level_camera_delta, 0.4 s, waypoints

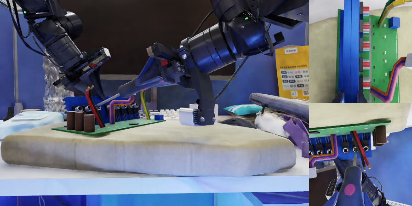R -14 -18 380, -79 37 50, -57 -10 -82, 26. L -130 13 516, 54 80 27, 78 -35 -51, 16. Camera 123, 0 5 100, 100 0 0

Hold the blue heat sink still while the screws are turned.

R494501504503499499474 L500507496498501502484
